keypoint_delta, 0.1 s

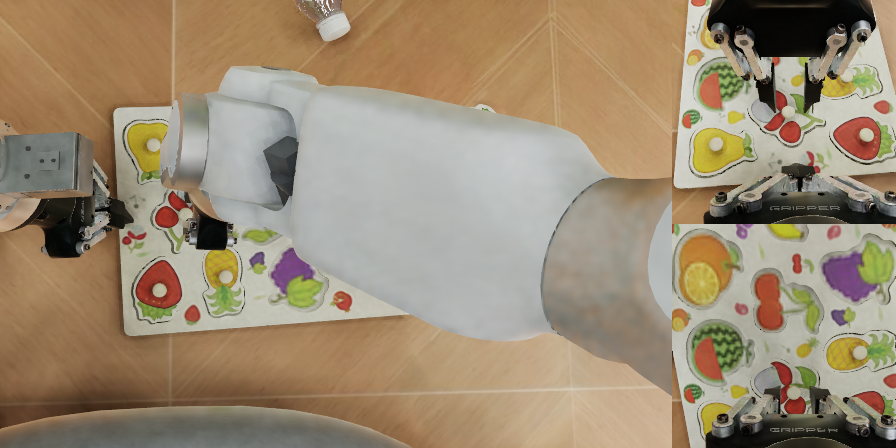R 15 823 135, -13 99 -1, -1 -1 -100, 25. L -44 828 130, 43 90 1, 2 0 -100, 0. Camera 846, 18 97 15, 98 -18 0

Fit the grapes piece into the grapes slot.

R499499501501499504500499495 L498502498498502498498502498
